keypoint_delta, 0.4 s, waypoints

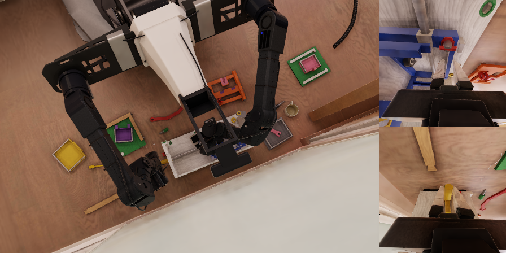R -123 1445 52, 20 98 8, -36 0 93, 18. L 122 1451 190, 23 97 8, -38 1 92, 16. Camera 1494, 0 99 15, 100 0 0

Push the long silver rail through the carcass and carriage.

R503499500510500485496499520 L500500500502500497498500505
